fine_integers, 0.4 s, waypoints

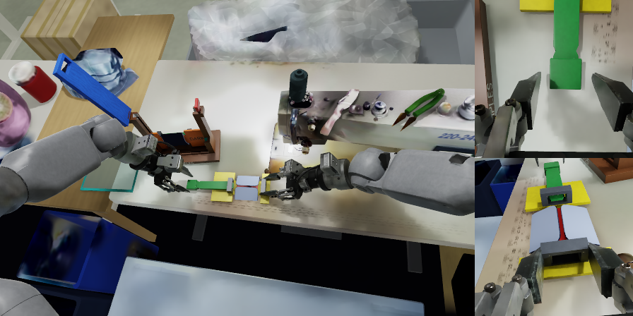R 482 89 18, 3 88 -47, 100 -3 0, 42. L 486 312 27, -2 -42 -91, -100 3 1, 49. Camera 154 -2 870, 44 18 -88, 8 -98 -16
48177,8898,1813,-15851,-15357,-9543,4183,48627,31240,2672,19527,-20005,4223,4895

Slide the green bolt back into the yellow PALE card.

48168,8885,1838,-15830,-15373,-9536,0,48752,30795,1454,19418,-19859,4581,4987
